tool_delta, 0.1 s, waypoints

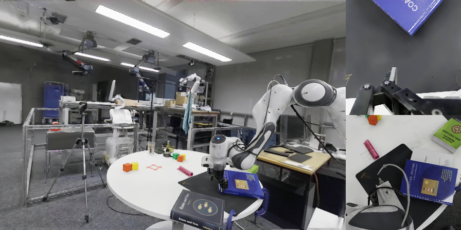R 296 464 947, 17 89 41, 51 27 -81, 87. Camera 549, 1 7 100, 100 -8 0

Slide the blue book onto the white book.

R555516508508510530501
